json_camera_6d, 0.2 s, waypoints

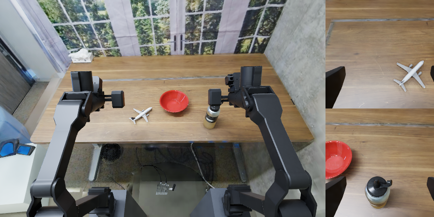R 258 -56 688, -2 -19 98, 100 -4 1, 86. L -233 -46 688, 1 -22 98, 100 -2 -2, 86. Camera 795, -3 -62 -79
{"right": {"position": [0.258, -0.056, 0.688], "rotation": [-0.041, -0.980, -0.195, 0.999, -0.044, 0.009], "gripper": 0.086}, "left": {"position": [-0.233, -0.046, 0.688], "rotation": [-0.022, -0.975, -0.219, 1.000, -0.019, -0.016], "gripper": 0.086}}

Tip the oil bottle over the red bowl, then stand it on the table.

{"right": {"position": [0.258, -0.051, 0.691], "rotation": [-0.041, -0.977, -0.210, 0.999, -0.044, 0.008], "gripper": 0.086}, "left": {"position": [-0.233, -0.046, 0.688], "rotation": [-0.022, -0.975, -0.219, 1.000, -0.019, -0.016], "gripper": 0.086}}
